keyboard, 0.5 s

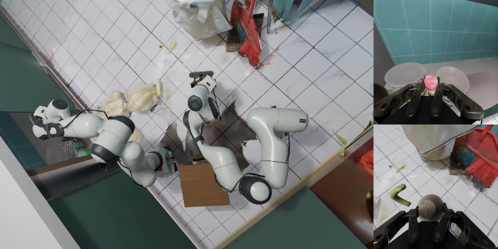R -193 1104 218, -1 89 46, 100 1 0, 64. L -1156 890 -86, -81 42 -42, -49 -6 87, 33. Camera 1289, -27 96 -4, 96 27 0

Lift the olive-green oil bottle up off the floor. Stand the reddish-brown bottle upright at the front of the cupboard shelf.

R> z22 L> f1 w1 l1 z22
